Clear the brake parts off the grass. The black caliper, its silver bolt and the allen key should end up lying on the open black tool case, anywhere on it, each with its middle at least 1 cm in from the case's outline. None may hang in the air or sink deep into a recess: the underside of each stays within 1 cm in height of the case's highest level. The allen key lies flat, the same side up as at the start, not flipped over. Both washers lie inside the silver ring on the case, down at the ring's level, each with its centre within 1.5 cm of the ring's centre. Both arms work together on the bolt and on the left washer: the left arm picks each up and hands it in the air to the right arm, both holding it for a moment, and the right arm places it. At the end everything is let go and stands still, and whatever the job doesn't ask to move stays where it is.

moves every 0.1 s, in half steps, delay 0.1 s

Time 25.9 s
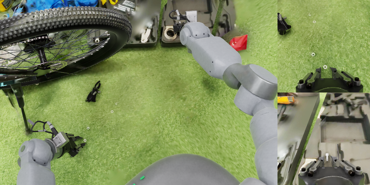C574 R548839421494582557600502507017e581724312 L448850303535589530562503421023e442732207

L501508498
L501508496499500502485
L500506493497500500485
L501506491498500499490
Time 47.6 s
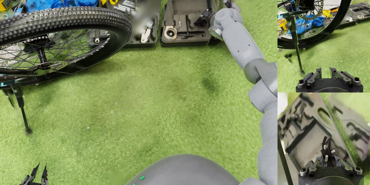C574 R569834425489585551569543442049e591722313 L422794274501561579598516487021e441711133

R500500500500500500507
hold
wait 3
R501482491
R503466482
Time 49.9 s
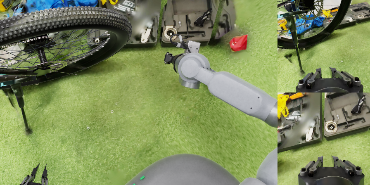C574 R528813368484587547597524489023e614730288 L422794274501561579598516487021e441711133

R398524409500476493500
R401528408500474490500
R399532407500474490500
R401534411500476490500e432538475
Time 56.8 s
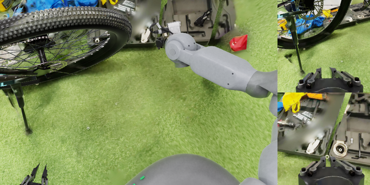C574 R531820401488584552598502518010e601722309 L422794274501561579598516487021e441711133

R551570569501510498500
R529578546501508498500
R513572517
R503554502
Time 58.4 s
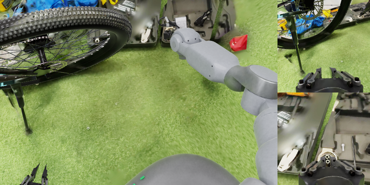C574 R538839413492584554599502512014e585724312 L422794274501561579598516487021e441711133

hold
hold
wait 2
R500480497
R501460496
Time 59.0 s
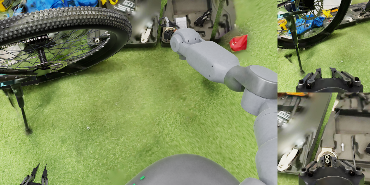C574 R538837411492584553599501512015e590723311 L422794274501561579598516487021e441711133

R505428489503498502500
R511408478506498502500
R526406450510494503500
R536408427512492504500
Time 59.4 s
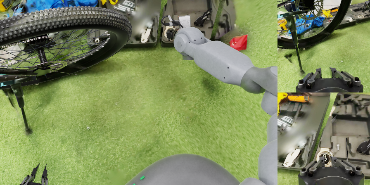C574 R541823406491582556599502513015e604719308 L422794274501561579598516487021e441711133

R553426407510492503500
R551428406514492505500
R549436409510492503500e602442455
R544438416509494501500e584438462
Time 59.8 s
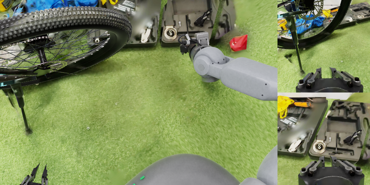C574 R553812385487578561598502518015e627710300 L422794274501561579598516487021e441711133

R526442450509498501500
R516458467
R507476487
R502490497
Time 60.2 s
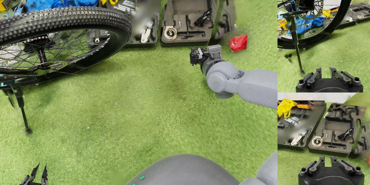C574 R557804377486576564598502519015e636702297 L422794274501561579598516487021e441711133

R500496503
hold
hold
hold
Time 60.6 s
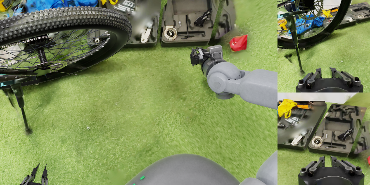C574 R556804378486576564598502519015e637701297 L422794274501561579598516487021e441711133

hold
hold
hold
hold
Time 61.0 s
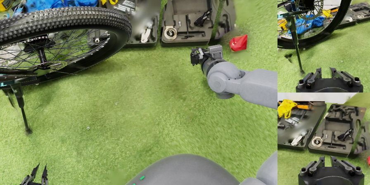C574 R557804378486576564598502519015e637701297 L422794274501561579598516487021e442711133

hold
hold
hold
hold
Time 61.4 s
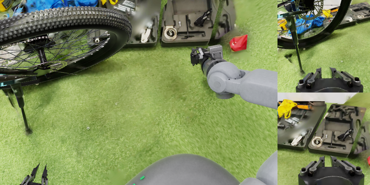C574 R557804378486576564598502519015e637701297 L422794274501561579598516487021e442711133

done
